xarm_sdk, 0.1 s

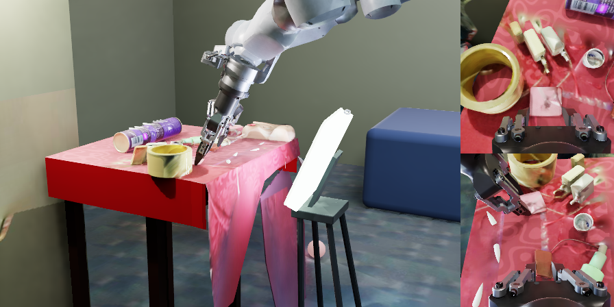R 664 13 16, 2 53 -85, 100 -3 0, 24. L 633 132 11, 41 13 -90, 29 -96 0, 50. Camera -10 1180 347, 46 -85 -26, -88 -47 0
right.set_servo_cartesian([664.2, 12.7, 16.5, 180.0, -32.0, 88.0])
right.set_gripper_position(224)
left.set_servo_cartesian([633.3, 132.5, 11.0, 180.0, -25.6, 17.0])
left.set_gripper_position(470)

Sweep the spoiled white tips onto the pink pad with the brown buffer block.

right.set_servo_cartesian([663.0, 13.7, 21.6, 179.9, -32.0, 88.0])
right.set_gripper_position(92)
left.set_servo_cartesian([630.9, 131.2, 17.4, 180.0, -25.6, 16.8])
left.set_gripper_position(338)
